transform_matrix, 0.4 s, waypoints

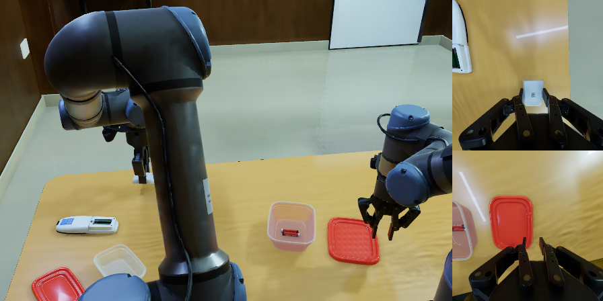R 279 -281 57, 0 0 -100, -31 -95 0, 32. L 625 280 44, 0 0 -100, 99 -16 0, 44. Camera -482 200 775, 85 -12 -51, -14 -99 0
right matrix: 0.950 -0.311 0.000 0.279 -0.311 -0.950 0.004 -0.281 -0.001 -0.004 -1.000 0.057; gripper: 0.032
left matrix: 0.165 0.986 -0.004 0.625 0.986 -0.165 0.002 0.280 0.001 -0.004 -1.000 0.044; gripper: 0.044

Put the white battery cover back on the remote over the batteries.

left matrix: 0.175 0.985 -0.004 0.506 0.985 -0.175 0.001 0.352 0.001 -0.004 -1.000 0.052; gripper: 0.005
